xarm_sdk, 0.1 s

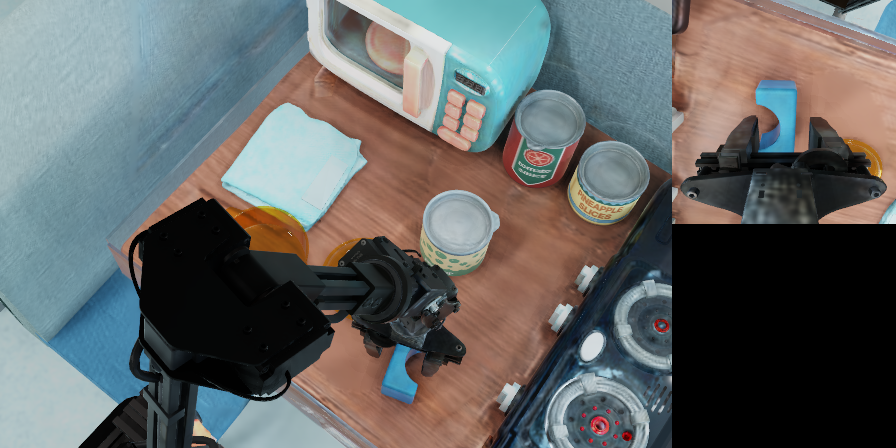R 247 -33 39, 1 0 -100, -35 94 -1, 42. Camera 7 -158 900, 31 27 -91, 65 -76 0
arm.set_servo_cartesian([246.6, -32.5, 38.9, -179.7, 0.3, -159.5])
arm.set_gripper_position(642)

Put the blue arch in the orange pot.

arm.set_servo_cartesian([245.7, -31.1, 28.4, -180.2, 0.3, -159.2])
arm.set_gripper_position(665)
